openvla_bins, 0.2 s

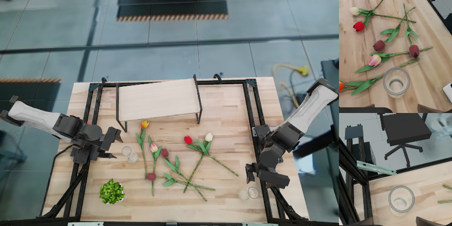R 362 289 834, -15 95 28, -97 -20 16, 74. L -240 168 938, 72 46 52, -26 88 -40, 74. Camera 1035, -5 -43 -90

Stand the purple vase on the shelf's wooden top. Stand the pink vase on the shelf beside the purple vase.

125 142 133 129 128 128 254 140 134 135 128 128 128 254
